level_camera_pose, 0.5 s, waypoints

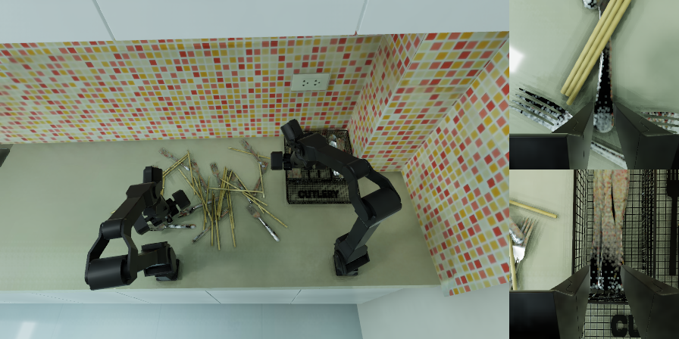R 126 819 534, -2 93 37, 100 2 0, 27. L -334 882 363, -8 99 12, 82 -1 58, 15. Camera 896, -2 84 53, 100 3 0
R531705383498593537600502500027 L416721341492599512582499558015

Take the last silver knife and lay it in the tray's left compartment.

L417720341492599512582499558007
